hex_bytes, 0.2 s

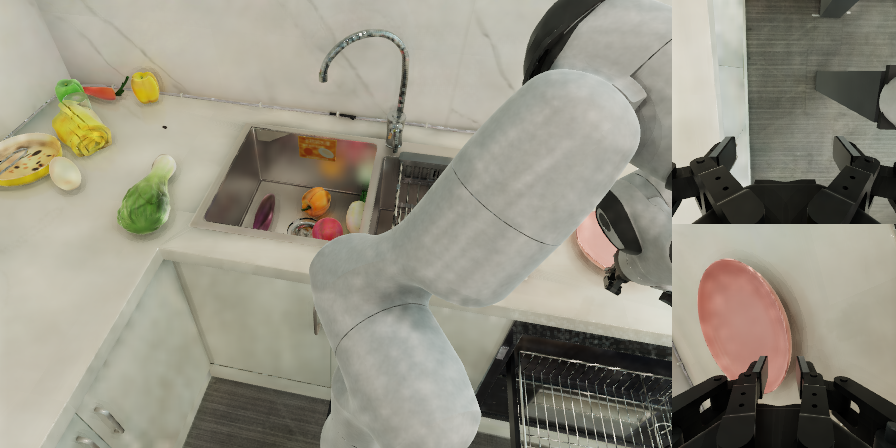R 569 732 570, 26 79 55, -52 60 -61, 26. L -370 464 -181, 2 100 1, 98 -1 -18, 85. Camera 1006, 1 73 68, 100 -1 0

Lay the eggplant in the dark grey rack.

77B78B6A0800800800B09800800800800800800000
